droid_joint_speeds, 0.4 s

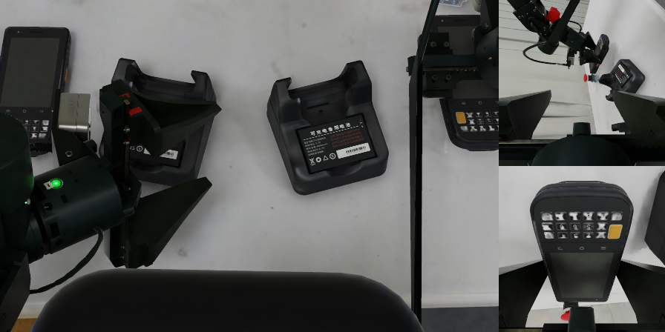R joints 3 138 103 -30 -7 -1, 549 -203 66, 41 14 -90, -11 99 10, 69. L joints -11 100 36 45 43 -84, 381 51 198, 55 -80 -23, -24 11 -97, 84. Camera -9 4 849, 50 1 -87, 2 -100 0

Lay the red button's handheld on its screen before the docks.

[-0.11, -0.33, -0.35, 0.15, -0.49, 0.45, 0.65, 0.00, 0.00, 0.00, 0.00, 0.00, 0.00, 0.00]
